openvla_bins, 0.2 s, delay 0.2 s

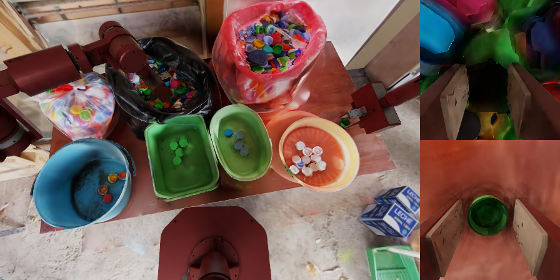R 491 -67 713, -13 30 95, -16 -95 28, 35. L -162 -163 710, 18 23 96, 63 72 -29, 23. Base. Head 0 68. Camera 669, -1 -36 -93

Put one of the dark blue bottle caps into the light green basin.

121 127 101 129 131 135 118 140 131 109 127 133 131 27 128 128 128 128 128
